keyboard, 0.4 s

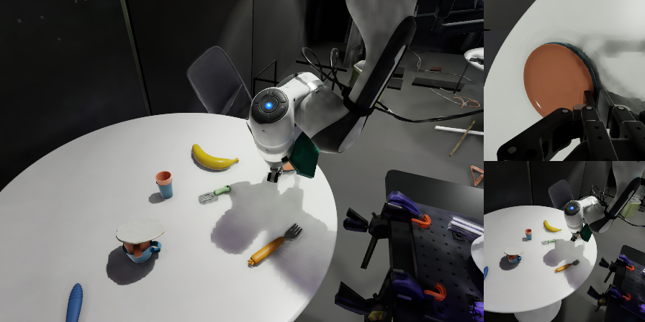R 109 516 639, 18 85 50, -28 53 -80, 13. Camera 533, 0 60 80, 100 0 0

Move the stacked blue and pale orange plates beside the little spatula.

> w2
